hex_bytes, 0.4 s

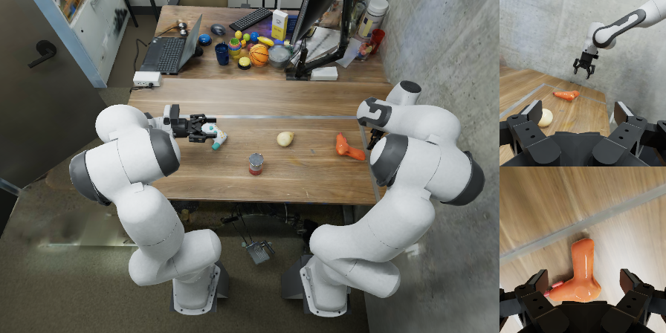R 536 998 650, 0 100 1, -38 1 -92, 85. L -130 866 620, 99 9 9, 11 -26 -96, 85. Camera 1156, 0 89 46, 100 -1 0

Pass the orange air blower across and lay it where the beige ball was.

7FE8007FC800800800000800800800800800800010
